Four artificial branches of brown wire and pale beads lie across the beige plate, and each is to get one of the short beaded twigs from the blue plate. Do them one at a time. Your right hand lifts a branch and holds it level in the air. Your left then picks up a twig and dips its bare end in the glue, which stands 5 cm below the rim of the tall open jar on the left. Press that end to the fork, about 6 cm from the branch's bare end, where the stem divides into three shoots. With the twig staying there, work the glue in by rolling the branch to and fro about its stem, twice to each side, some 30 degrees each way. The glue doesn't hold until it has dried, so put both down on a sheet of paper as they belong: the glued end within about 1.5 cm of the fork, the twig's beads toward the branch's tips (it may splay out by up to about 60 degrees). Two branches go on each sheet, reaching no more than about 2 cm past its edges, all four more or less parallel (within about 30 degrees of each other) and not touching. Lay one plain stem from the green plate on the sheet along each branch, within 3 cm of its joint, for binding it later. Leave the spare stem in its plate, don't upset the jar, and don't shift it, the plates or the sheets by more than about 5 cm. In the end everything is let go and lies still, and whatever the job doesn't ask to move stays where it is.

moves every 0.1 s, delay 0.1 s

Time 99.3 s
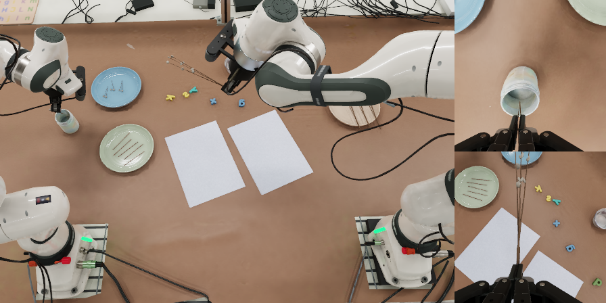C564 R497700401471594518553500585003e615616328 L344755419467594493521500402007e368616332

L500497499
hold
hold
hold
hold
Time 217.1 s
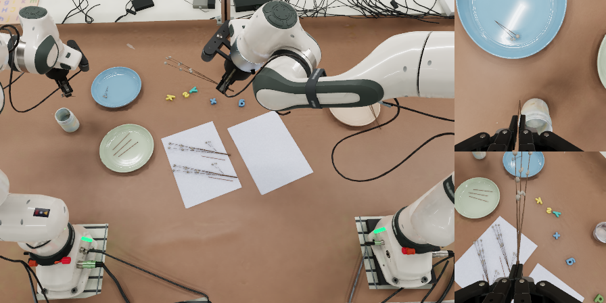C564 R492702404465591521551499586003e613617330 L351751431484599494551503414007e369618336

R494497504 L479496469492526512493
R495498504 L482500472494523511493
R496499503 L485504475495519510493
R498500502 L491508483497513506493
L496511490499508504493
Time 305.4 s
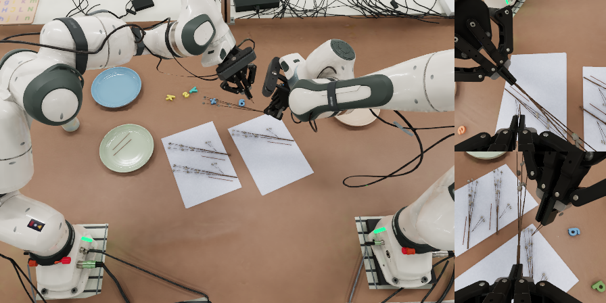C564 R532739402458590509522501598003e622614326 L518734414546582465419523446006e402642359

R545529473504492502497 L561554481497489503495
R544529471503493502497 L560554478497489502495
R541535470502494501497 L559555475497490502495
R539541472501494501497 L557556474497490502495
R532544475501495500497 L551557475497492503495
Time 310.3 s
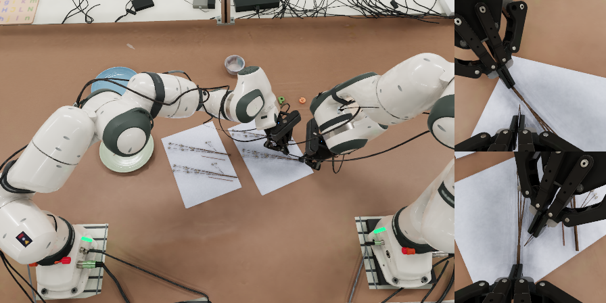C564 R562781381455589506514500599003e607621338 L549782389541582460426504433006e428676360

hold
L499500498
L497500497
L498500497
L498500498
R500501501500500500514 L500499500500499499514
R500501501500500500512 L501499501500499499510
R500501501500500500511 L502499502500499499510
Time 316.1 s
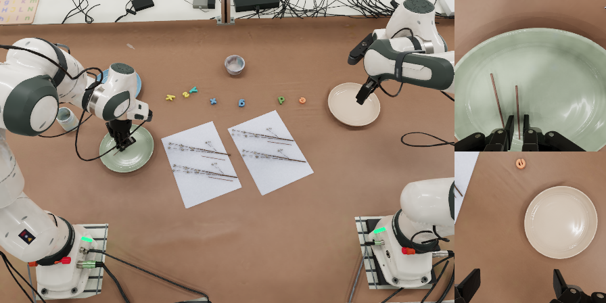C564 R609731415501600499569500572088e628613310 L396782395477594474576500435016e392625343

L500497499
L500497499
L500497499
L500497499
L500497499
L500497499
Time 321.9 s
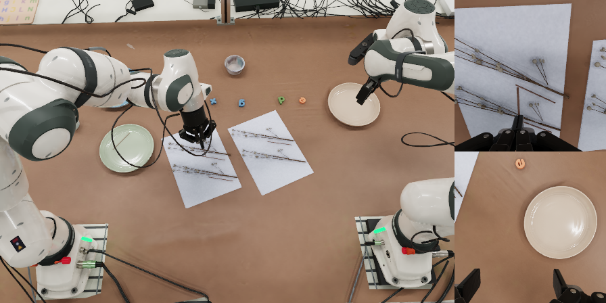C564 R609731415500600500569500572088e628613310 L480763386517594470591497541001e406628337

L589512493498466503499e536527507
L589513493498465503499
L590513493498465502499
L591513492498465502499
L592514491498465502499
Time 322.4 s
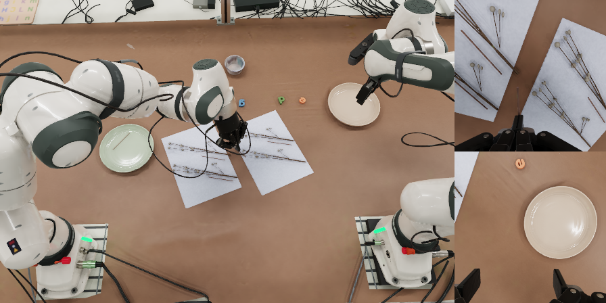C564 R609731415500600500569500572088e628613310 L511763383527594479566498575001e416635336

L592514491498466502499
L591515493498466502499
L588517494499467501499
L585519495500468501499
L570530497500475502499
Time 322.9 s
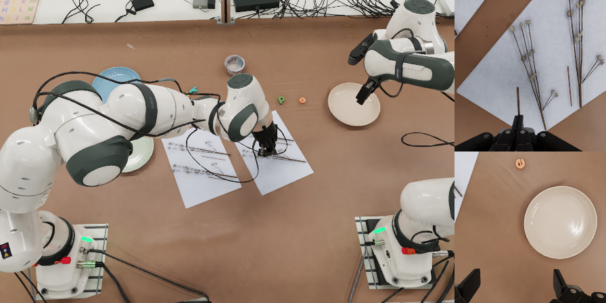C564 R609731415500600500569500572088e628613310 L541763379534593489530500595001e429646332

L555539499500481502499
L536541503501488502499
L522539507501492502499
L513528507501495502499
L509518505501497502499
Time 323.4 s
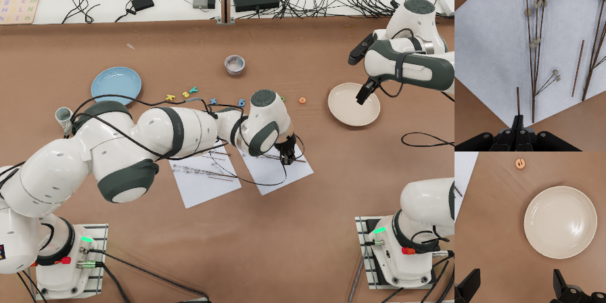C564 R609731415500600500569500572088e628613310 L553773378535594494515501599001e439657330

L508510502
L507507500
L505508499
L504509499
L503510499
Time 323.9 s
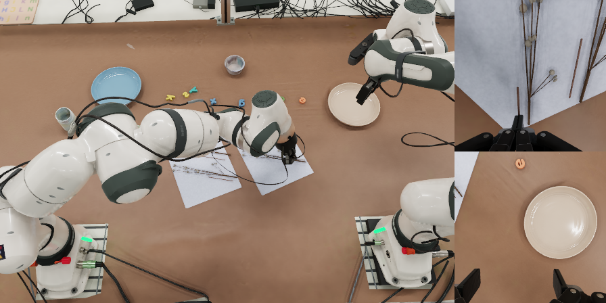C564 R609731415500600500569500572088e628613310 L554774379535593495514500599001e440660330

L503509499
L502506500
L500502501
L499499501
L498497501
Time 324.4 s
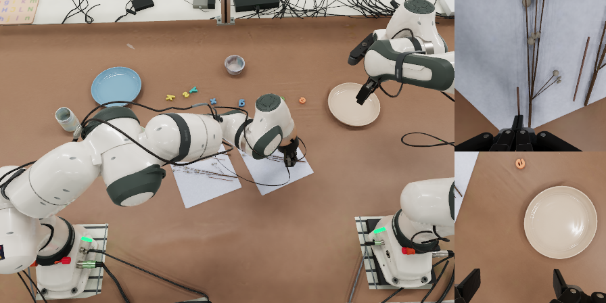C564 R609732415500600500569500572088e628613310 L556777379534594496513500599001e441662330

L498497500
L498498499
L498499499
L498499499
L498499499
L498499499
L498499499
L498499499
L498499499
L498499499
L498499499
L498499499
L498499499
L501503499500501500499
L505508500500503500499
L505512500500503500499
L505516501500503499499
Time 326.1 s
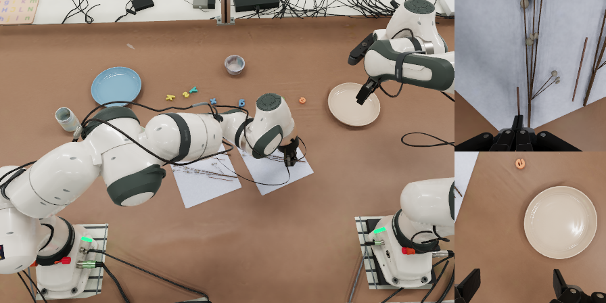C564 R609732415500600500569500572088e628613310 L555777379533594495514500599001e441663330

L506518503
L506519504500503499499
L503516504501503498499
L501512503501503498499
L503508503502503498514
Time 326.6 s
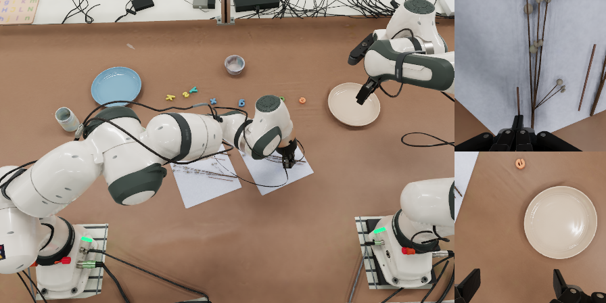C564 R609732415500600500569500572088e628613310 L554780378532595493515502599001e441664331

L504507503502502497508
L505506503502502497508
L505505503502502497500
L505505503501502498500
L505505503501502498500
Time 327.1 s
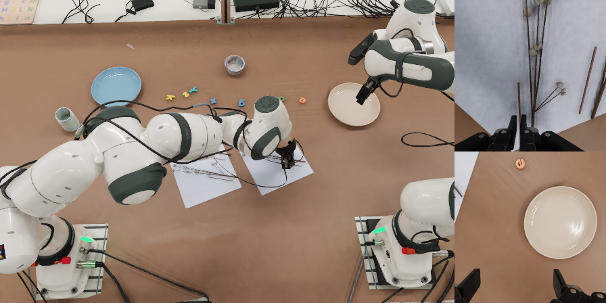C564 R609731416500600500569500572088e628613310 L553781378532595494515502599009e441664331

L505505503
L505505502
L505504501
L505502500
L505500500
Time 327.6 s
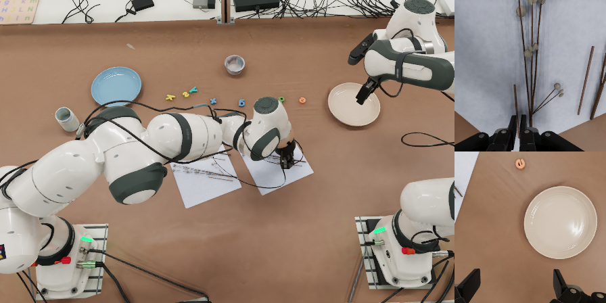C564 R609731415500600500569500572088e628613310 L553782379532594494517500599009e441665332

L505498500
L504498500
L502491500
L500485500
L495467501
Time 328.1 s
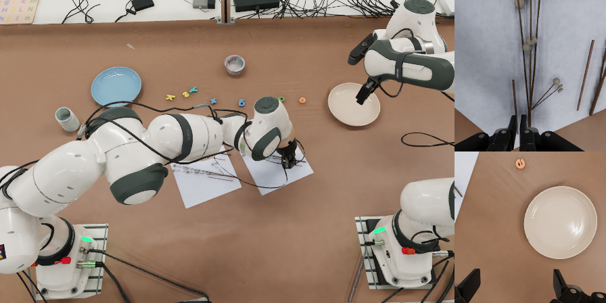C564 R609731415500600500569500572088e628613310 L555781379534594494516500599009e441664332

L490451501500501501500
L471442504500505503506
L453439506500509505506
L428450510501513508513
L409461512501516510508
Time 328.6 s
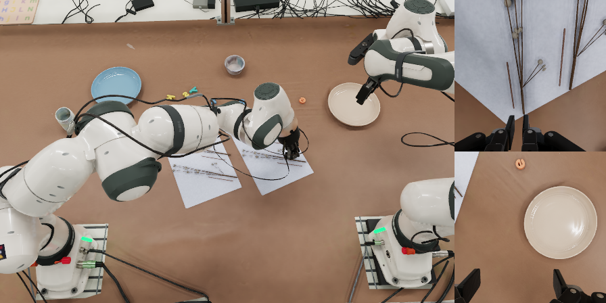C564 R609731416500600500569500572088e628613310 L553765383535593493523499597015e436656332

L397470513502518511515
L392474512502519511509
L392474511503519511515
L393473509503519510509
L395473508504520510515
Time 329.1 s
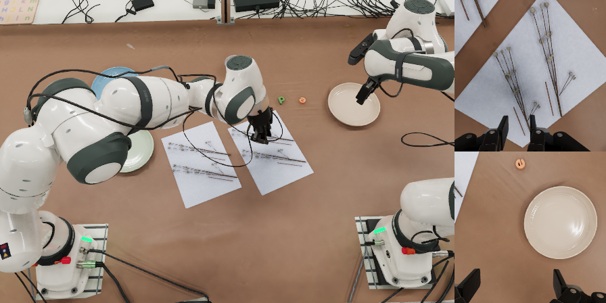C564 R609731416500600500569500572088e628613310 L523756392525596489544499590037e423639333

L395473507504520509509
L396473507504520509515
L396473507504519509508
L397473507504519508515
L398473506505519508508
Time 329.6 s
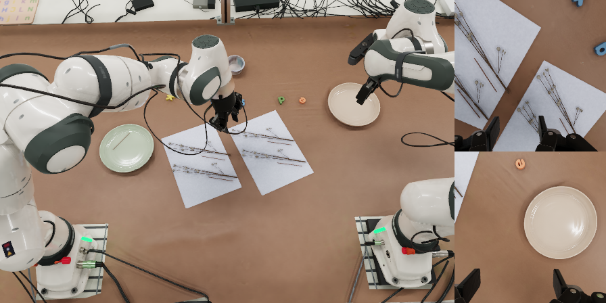C564 R609731416500600500569500572088e628613310 L493748400515598489565498576053e408627332

L399474506505520507515
L399474505505520507508
L400474504505520507515
L401474504505519506509
L404475502505519506515
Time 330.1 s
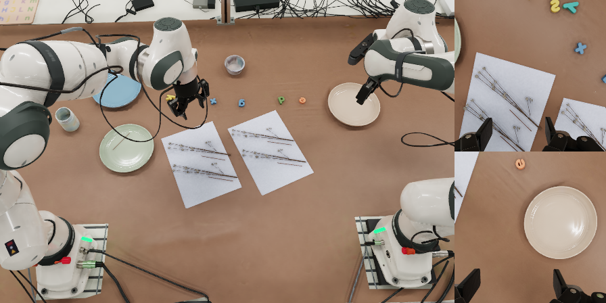C564 R609731416500600500569500572088e628613310 L461740408506600494582498558075e393619328

L407476501505518505508
L422480497504515504510
L436484493503512503500
L447488491502511503506
L453490490502510504500
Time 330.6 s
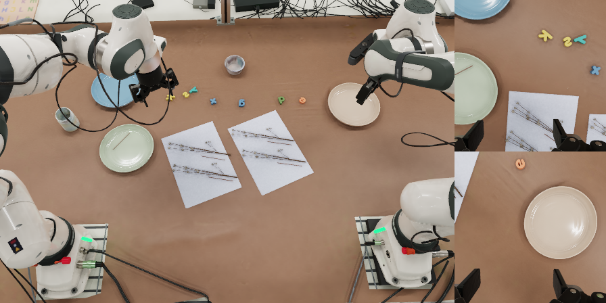C564 R609731416500600500569500572088e628613310 L437733414503600499591498542086e380615323

L464494489501507504500
L473496487501504503500
L481498485500503503500
L484499485500502503500
L485499485500502503500
